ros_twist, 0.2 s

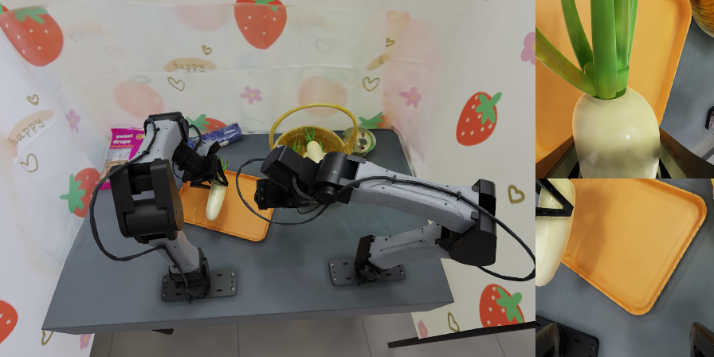R 149 15 200, 37 40 -83, 16 -91 -37, 80. L 250 162 118, -12 -48 -87, -13 -86 50, 42. Camera -200 43 841, 53 -3 -85, -9 -100 -2

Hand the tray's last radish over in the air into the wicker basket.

right_twist: {linear: {x: -0.001, y: 0.079, z: -0.037}, angular: {x: 0.26, y: -0.05, z: 0.01}}
right_gripper: {position: 0.080}
left_twist: {linear: {x: -0.012, y: -0.096, z: 0.046}, angular: {x: -0.93, y: 0.04, z: 0.71}}
left_gripper: {position: 0.000}
